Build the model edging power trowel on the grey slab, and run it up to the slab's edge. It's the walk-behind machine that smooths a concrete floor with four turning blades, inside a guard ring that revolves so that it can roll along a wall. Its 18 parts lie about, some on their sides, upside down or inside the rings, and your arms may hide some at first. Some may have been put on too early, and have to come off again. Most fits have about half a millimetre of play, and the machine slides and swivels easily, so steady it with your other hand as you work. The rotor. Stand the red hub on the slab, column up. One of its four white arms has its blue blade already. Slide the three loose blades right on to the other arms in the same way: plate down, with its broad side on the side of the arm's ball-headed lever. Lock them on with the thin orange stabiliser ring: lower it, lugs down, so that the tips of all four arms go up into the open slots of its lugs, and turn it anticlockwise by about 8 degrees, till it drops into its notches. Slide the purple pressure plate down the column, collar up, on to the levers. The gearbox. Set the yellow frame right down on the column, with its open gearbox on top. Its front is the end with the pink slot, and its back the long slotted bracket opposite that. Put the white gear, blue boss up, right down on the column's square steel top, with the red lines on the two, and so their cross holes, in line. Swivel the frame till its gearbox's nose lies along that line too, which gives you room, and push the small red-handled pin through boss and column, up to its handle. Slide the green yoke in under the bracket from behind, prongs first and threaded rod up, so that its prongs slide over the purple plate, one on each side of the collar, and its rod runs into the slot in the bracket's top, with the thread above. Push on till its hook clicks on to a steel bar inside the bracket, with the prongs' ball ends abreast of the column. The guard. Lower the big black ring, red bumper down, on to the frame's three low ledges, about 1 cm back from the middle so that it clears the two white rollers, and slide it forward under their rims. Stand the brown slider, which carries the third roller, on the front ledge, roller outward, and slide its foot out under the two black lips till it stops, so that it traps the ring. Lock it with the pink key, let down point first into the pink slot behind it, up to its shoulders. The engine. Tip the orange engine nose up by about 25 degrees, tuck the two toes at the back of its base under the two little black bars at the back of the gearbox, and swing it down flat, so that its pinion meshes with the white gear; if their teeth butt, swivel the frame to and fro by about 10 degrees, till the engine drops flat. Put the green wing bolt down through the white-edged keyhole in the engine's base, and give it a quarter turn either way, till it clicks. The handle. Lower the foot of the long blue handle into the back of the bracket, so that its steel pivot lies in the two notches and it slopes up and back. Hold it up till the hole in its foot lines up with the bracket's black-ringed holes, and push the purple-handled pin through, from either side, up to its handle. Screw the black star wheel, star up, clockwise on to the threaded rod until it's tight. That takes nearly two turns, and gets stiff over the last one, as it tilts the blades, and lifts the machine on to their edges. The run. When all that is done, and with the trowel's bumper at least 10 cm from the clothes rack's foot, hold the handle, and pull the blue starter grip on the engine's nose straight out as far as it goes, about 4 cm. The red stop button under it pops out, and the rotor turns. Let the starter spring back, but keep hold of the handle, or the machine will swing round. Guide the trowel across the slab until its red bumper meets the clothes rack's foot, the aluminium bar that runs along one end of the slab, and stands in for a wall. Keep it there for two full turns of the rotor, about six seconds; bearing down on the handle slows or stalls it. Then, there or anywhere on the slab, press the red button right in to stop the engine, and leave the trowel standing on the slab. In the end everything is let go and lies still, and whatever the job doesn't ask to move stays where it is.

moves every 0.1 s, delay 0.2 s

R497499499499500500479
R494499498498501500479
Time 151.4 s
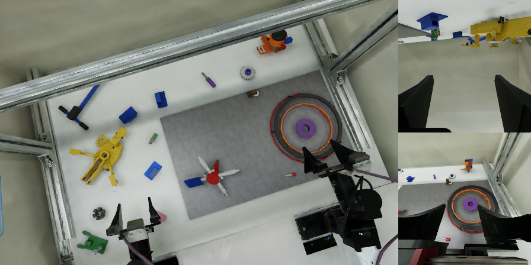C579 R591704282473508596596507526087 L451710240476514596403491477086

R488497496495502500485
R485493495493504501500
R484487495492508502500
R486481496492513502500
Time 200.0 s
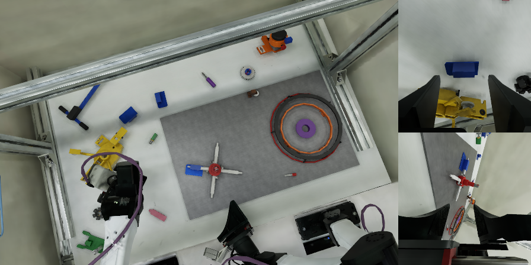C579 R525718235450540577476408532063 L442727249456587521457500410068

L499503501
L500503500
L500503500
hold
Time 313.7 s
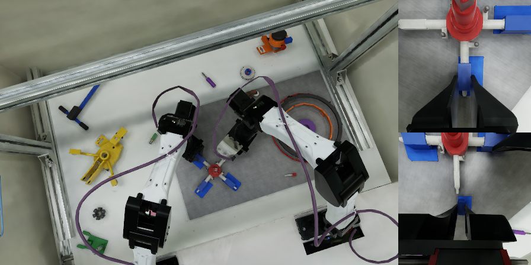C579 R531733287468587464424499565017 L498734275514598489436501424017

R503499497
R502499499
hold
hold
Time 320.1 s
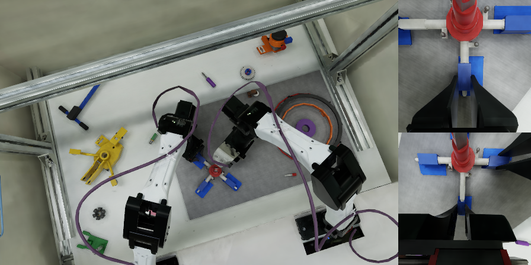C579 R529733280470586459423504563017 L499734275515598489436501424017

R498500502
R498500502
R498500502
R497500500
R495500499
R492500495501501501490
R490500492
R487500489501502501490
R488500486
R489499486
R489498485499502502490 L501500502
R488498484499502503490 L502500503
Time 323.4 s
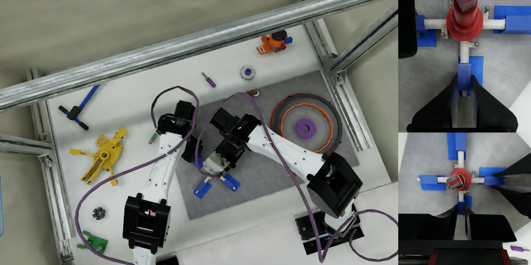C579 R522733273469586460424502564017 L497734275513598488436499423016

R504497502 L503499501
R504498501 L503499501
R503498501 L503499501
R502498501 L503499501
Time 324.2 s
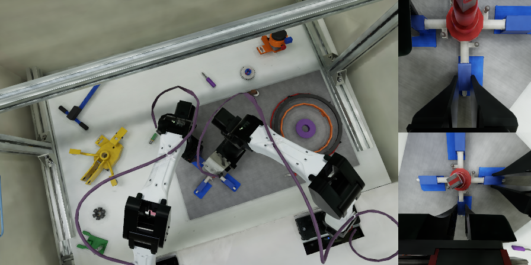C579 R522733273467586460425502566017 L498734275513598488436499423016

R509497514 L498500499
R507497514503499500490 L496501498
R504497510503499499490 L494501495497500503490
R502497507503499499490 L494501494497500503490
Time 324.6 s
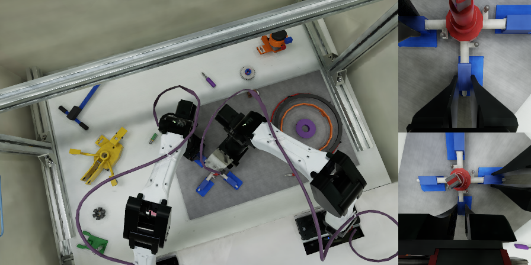C579 R524733275467585460426502567017 L500734277516598491436504424017

R500497506503498499490 L494501494497500503490
R500498505503498499490 L494502494497500503490
R500498505504498499490 L494502494497500503490
R501499505504498498490 L495502495498500503490
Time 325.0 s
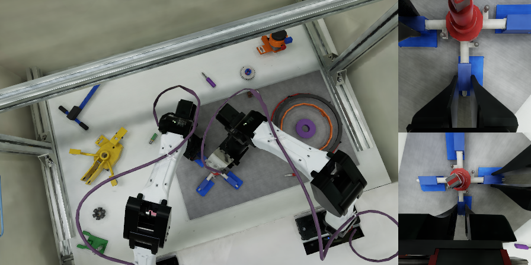C579 R524733275466585459425502567017 L500733277516598491436504423017

R501498506504498498490 L495502496
R502498506504499498490 L496502496
R502498507504499498490 L497502497
R502498507504499498490 L497502498
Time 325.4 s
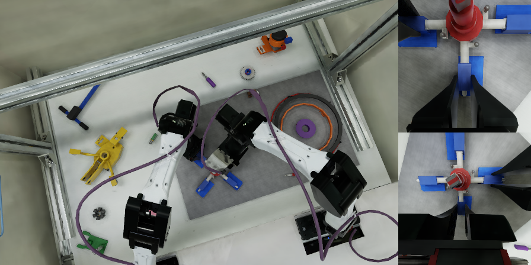C579 R524733275466584459425502566017 L499733276515598490436502423017

R502497507504499498490 L497502498
R502497507504499498490 L497502498
R501498506504499498490 L498502498
R501499505503499499490 L498502498
R499499503 L498502498
R497500501 L497502498
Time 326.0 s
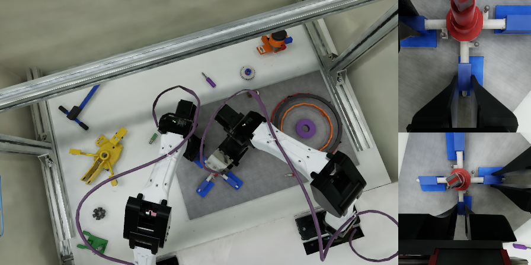C579 R524732275467585460425502566017 L499733276515598490437502423017

R495500499 L498502498
R493500496 L498502498
R492500495 L498502498
R491500494
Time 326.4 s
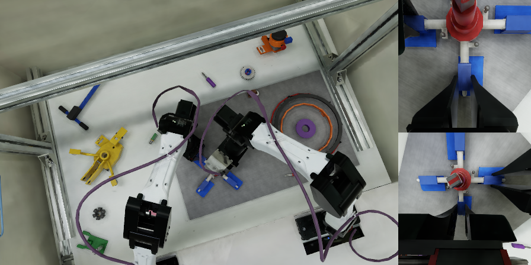C579 R523732275468586460424502565017 L499733276515598489436501423017

R490499494
R489499493
R489499495501501502490
R489499495501501503490 L501500502
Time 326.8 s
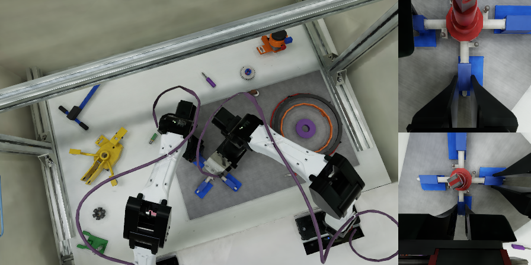C579 R523733273470587461424503565017 L499734275514598489435500424017

R490499495501501503490 L501500503
R490498496501501504490 L501499503
R490498496500500504490 L501499504
R490498496500500504490 L501499503
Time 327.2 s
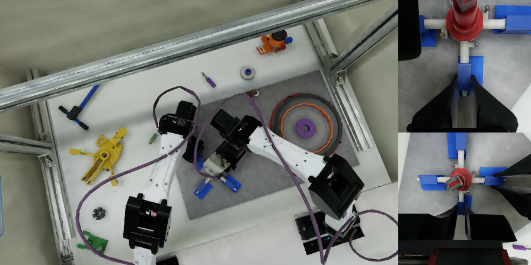C579 R523733273471587461425504566017 L499734275514598488434500424017

R491498496500500504490 L501499503
R491498496500500504490 L501499503
R491498496500500504490 L502499503
R492498496500500504490 L502499503
R494498496500499503490 L503499503
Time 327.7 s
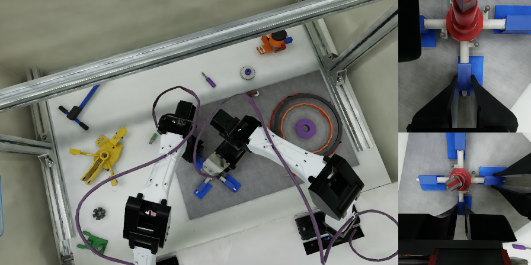C579 R522733273470587462425504566017 L498734275513598488435500424017

R494498496500499503490 L504499503
R494498497 L504499504
R495498498 L504499504
R496498498 L505499505
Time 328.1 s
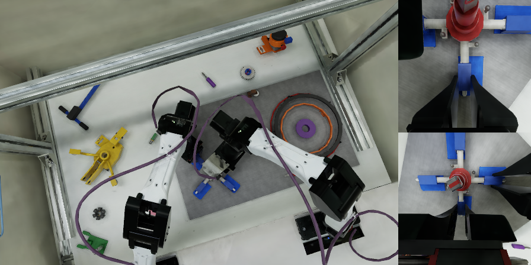C579 R522733272469587462425502566017 L498734274512598487435498424017

R496498499 L505499505502499498490
R496499499 L505499505502499498490
R497499499 L503499504
R497499499 L501499503501499499490
R497499499 L499499501
R498499499 L497498500501500500490
L498498501501500499527
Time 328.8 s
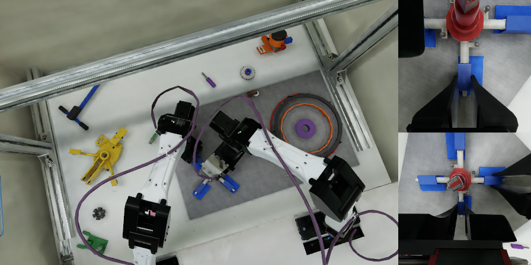C579 R521733272469587463425502566017 L497734274512598487435497424017

L500498502501500499527
R502500501 L501498502502500499525
R510505501499501495490 L503496504502500498500
R514508501498502493490 L504496504502500497500
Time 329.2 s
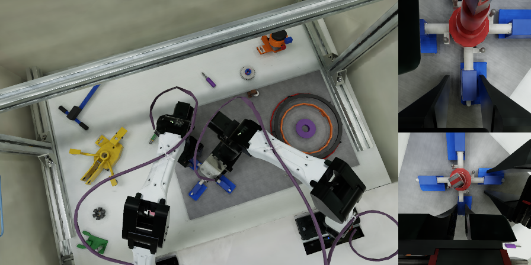C579 R517731272464585463424496565017 L495734273510598485435495424042

R513508500498502493490 L504495505503500497500
R513508500498501493490 L504496505503500497500
R512508500498501494490 L503495505503500497500
R510507502499501495490 L503494505503500498500
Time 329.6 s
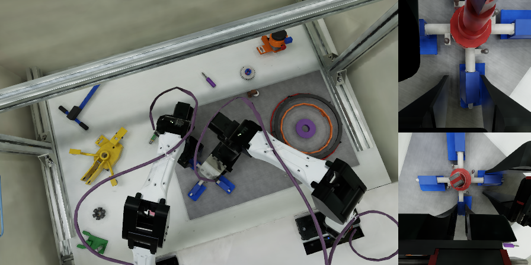C579 R517730271464585463424496565017 L495735273510598485435495424043

R507507503500501496490 L502488504
R504507504500501497490 L501483503
R503506503 L499473504
R501506502 L499464504
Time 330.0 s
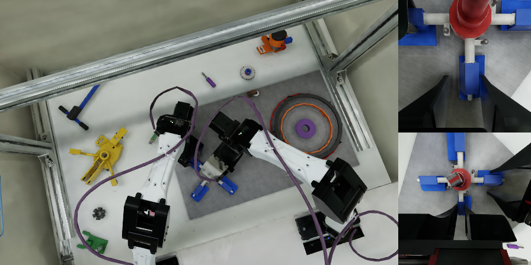C579 R519731271466586461424499565017 L495735274510599486435496424043

R500504502 L499464503
L499468498
L499476495
L499481496
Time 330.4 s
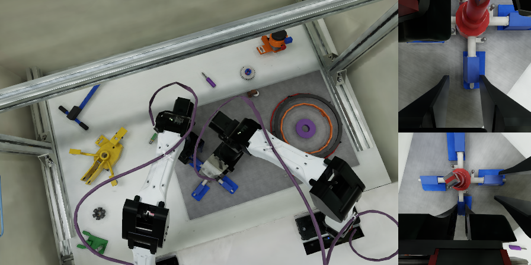C579 R520732271467586461424501565017 L496729276511599488435498424043

L499484498
L500485499
L500486500
L500486500
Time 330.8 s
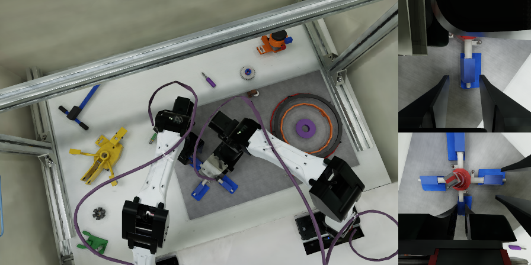C579 R520732271467586461424501565017 L496727275510599486435496424043

L500487500
L500489500
L500492500
L500495501
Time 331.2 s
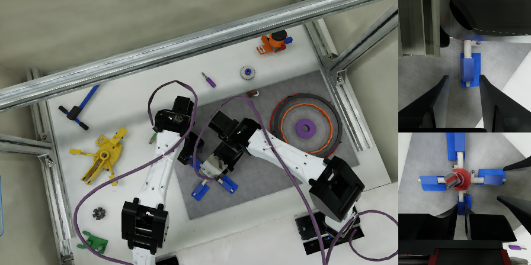C579 R520732272467586461424501565017 L496725275510599487435496424043

hold
hold
L499502500
hold
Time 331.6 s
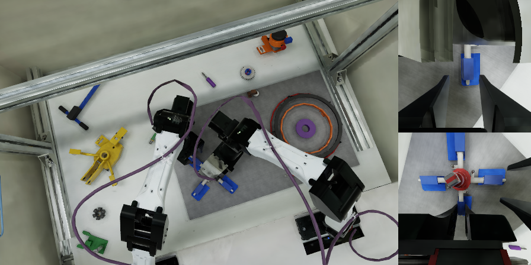C579 R520732272467586461424501565017 L496723275511599488435498424043

hold
hold
hold
hold
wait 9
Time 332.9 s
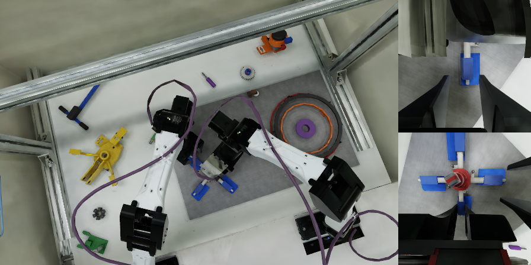C579 R520732272467586461424501565017 L496724275511599487435498424043

R500500500500500500527
R500500500500500500527
R500500500500500500525
hold
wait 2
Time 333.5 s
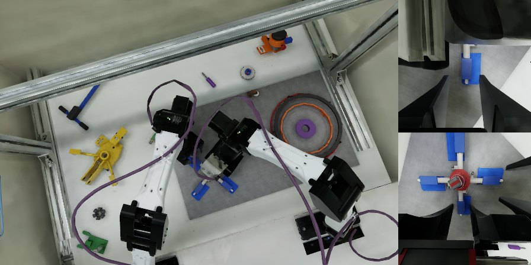C579 R519732272467586462424500565043 L496724275511599487435498424043

hold
R501500499
R502500499
R503496501
R505493503
R507485506
R510477508
R511473507
R512473504
R518478504499502498475
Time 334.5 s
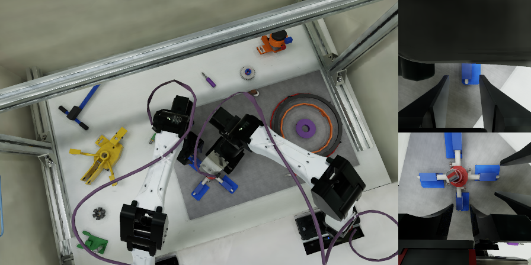C579 R520729274466586462425500566043 L496724275511599487435498424043

R524482506499505497475
R534484513500510497482
R541483518502513497500
R544484517502514496500
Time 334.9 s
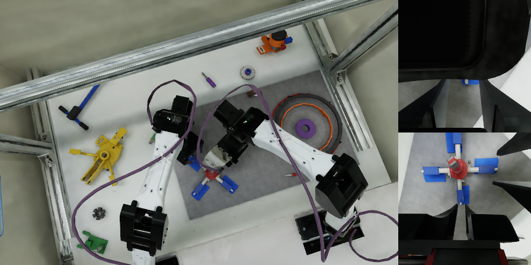C579 R523726278466586462427502569019 L496724275511599487435498424043

R546488517502515494500
R546491517502516493500
R549494516501516493500
R539495510501513494500
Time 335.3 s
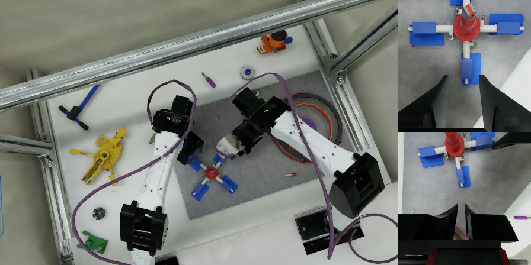C579 R534722285462587469438501578018 L496724275511599487435498424043

R539494512501513494500
R539494512501513494500
R544495515501515494500
R539496511501513494500
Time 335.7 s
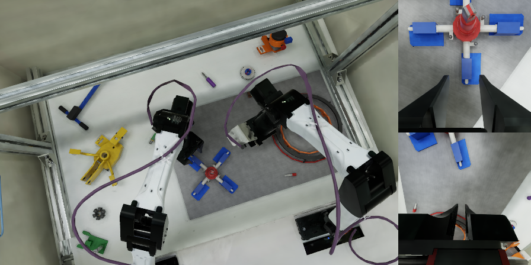C579 R545722292462589475449502586018 L496724275511599487435498424043

R539496511501513494500
R538496511501513494500
R544497514501516494500
R538497511501513494500
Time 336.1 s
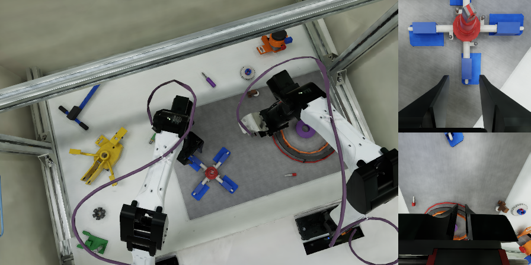C579 R555722298462591481461503592018 L496724275511599487435498424043

R539498511501514494500
R537498512502513494500
R541499515502515494500
R536499513502513495500
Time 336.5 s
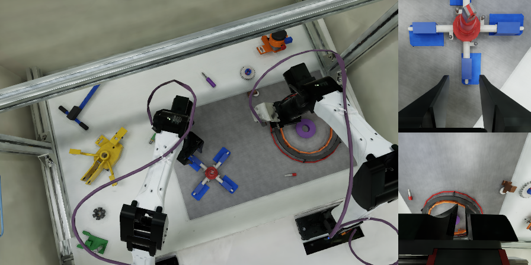C579 R566722304464592487475504597018 L496724275511599487435498424043

R536501516502514494500
R535502517502514494500
R540503522502515494500
R534503520502513495500
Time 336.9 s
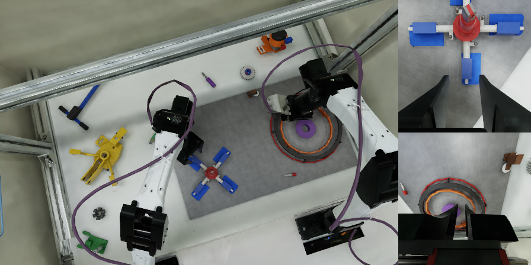C579 R577722308466594492488504599018 L496724275511599487435498424043

R532506520502512495500
R527507516501511495500
R525506516501510495500
R525505516501510495500
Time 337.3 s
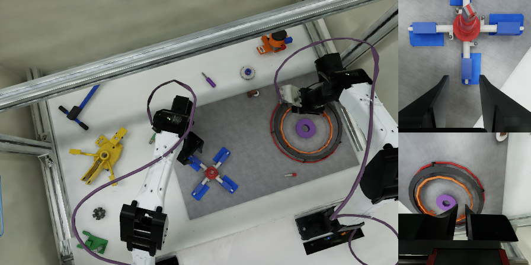C579 R587723314468595498501502600018 L496724275511599487435498424043

R522504514501509496500
R516504510501507496500
R514504508501506497500
R512503507501505497500
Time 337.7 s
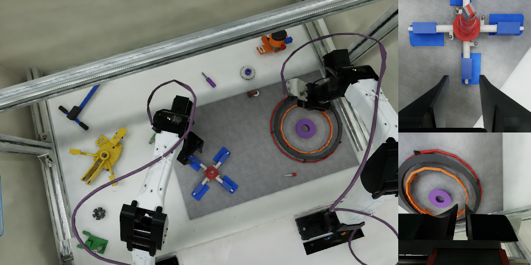C579 R593724318470595501510501600018 L496724275511599487435498424043

R513503507501505497500
R513503508501505497500
R513504508500505497500
R512504508500505497500
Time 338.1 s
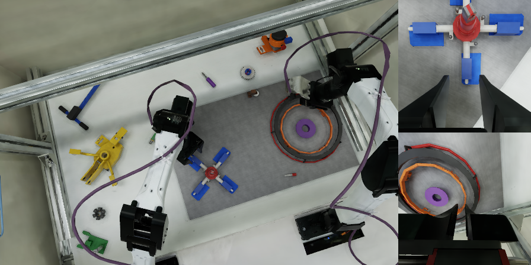C579 R595725319471596503513501599018 L496724275511599487435498424043

R509503506500504497500
R507502503500503497500
R505501502500502497500
R505501502
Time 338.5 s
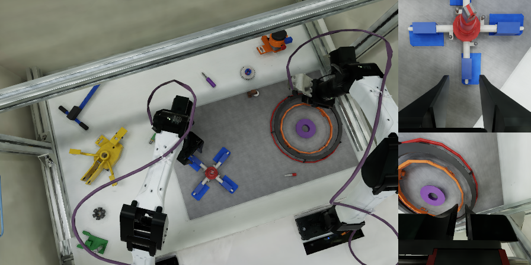C579 R597726320472596504516501599018 L496724275511599487435498424043

R505501502
R504501502
R504501501
R503501501
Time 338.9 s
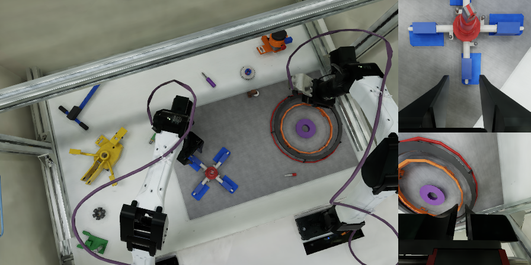C579 R598726321473596504517500599018 L496724275511599487435498424043

hold
hold
hold
hold
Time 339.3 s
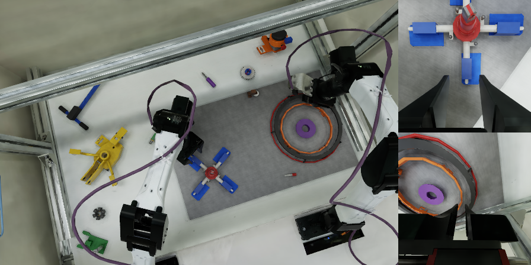C579 R599726321475597504518500598018 L496724275511599487435498424043

hold
R496506501
R493511501501499501500
R494511500
R492515497
R491518494
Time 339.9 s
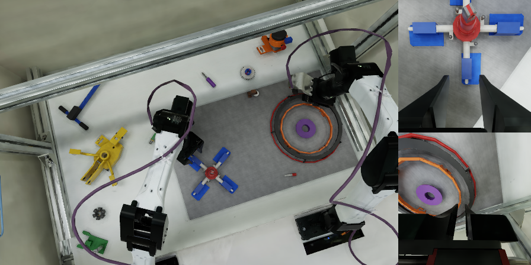C579 R599726322475597506518499598018 L496724275511599487435498424043

R490520492497498500500
R490519492497498500500
R490516492497498500500
R490515491497498500500
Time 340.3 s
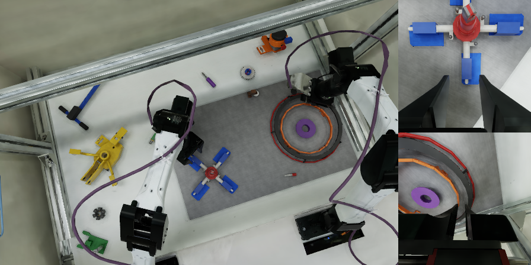C579 R599729323475597507519498598018 L496724275511599487435498424043

R490516491497498500500
R490519490497498500500
R490518489496498500500
R491516488495498500500
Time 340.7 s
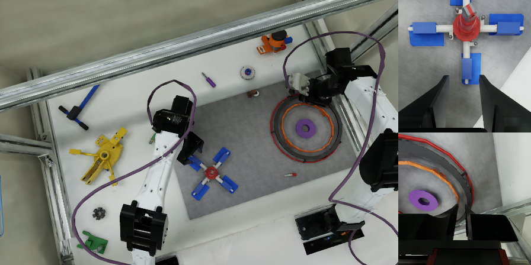C579 R598731324475596508519496598018 L496724275511599487435498424043

R493512489496498500500
R494508489497498500500
R494506490497498501500
R494506490497498501500
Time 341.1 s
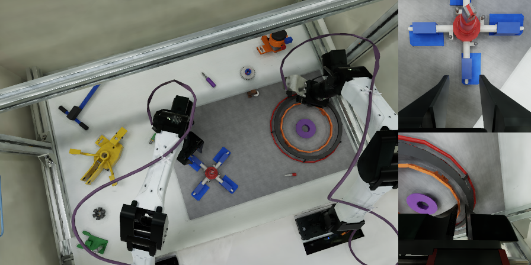C579 R597733323475597507518498598018 L496724275511599487435498424043

R494504492498498501500
R495502494
R497501496
R498498500
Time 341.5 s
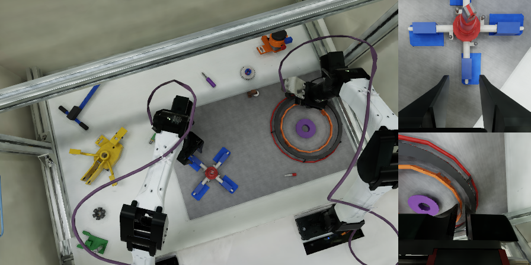C579 R596735322475597505517500598018 L496724275511599487435498424043

R499497501
R499497502
R500497502
R500497502
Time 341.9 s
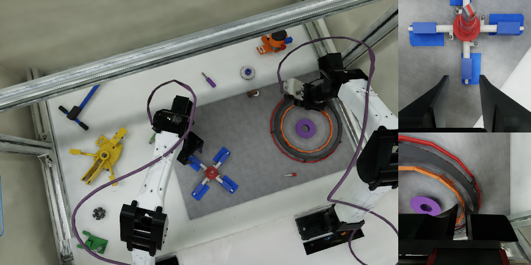C579 R596736321475597504517501599018 L496724275511599487435498424043

R500497502
R500497502
R501497501
R501497501
R501498501
R500498501
R500498501
R500498501
R500498501
R500498501
R500498501
R500498501500500500482
R500498501500500499482
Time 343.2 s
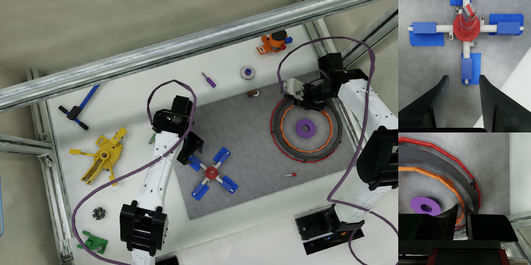C579 R595735321474597504516501599018 L496724275511599487435498424043

R500498501500500499489
hold
R501498501
R501498501
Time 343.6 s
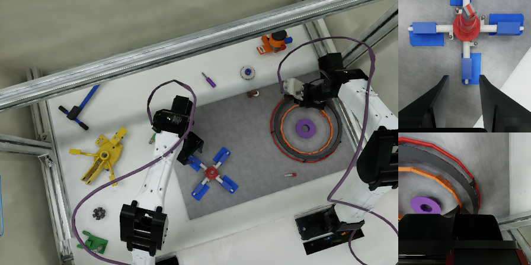C579 R595735321474597504516500599004 L496724275511599487435498424043

R501498501
hold
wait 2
R501501498
R501501498
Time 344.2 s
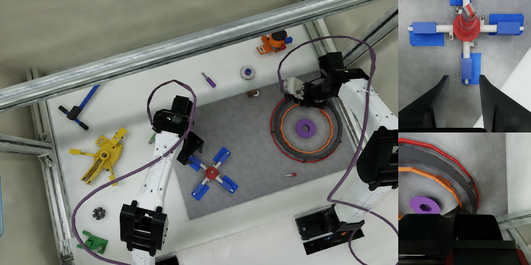C579 R595735322474597505516500599004 L496724275511599487435498424043

hold
hold
R500493499 L497496499504500500500
R500486499 L493491497509500500500
R499475499 L488484494516500501500
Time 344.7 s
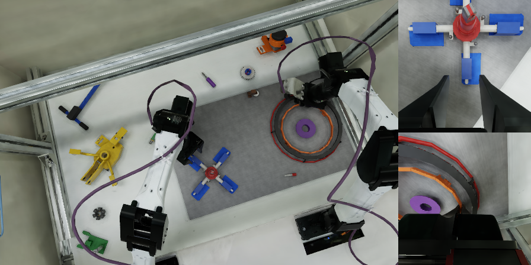C579 R596735321475597504516500599004 L496724275511599487435498424043

R499467500 L484477498524500501500
R496465497 L482473502530500502500
R493467493 L481474505532500502500
R484469487 L481478507531501503500
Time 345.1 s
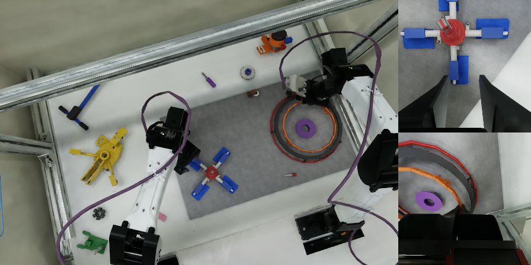C579 R595728322475597505516499599004 L492719268512599497436505424043

R477469483497500501496 L482482509529501503500
R477473484 L485487512524501503500
R475472484 L487488513522501503500
R474471484498501501496 L487487512521501503500
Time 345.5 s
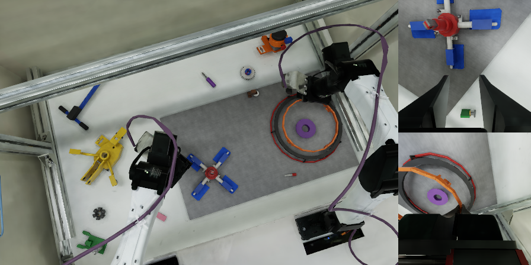C579 R591718320475597505514498599004 L487711263511597522436524427043

R471470482 L487486509521501503500
R478477485 L489488510518500503500
R477478484 L489486511518500503500
R475479484497502500496 L489486511519500503500
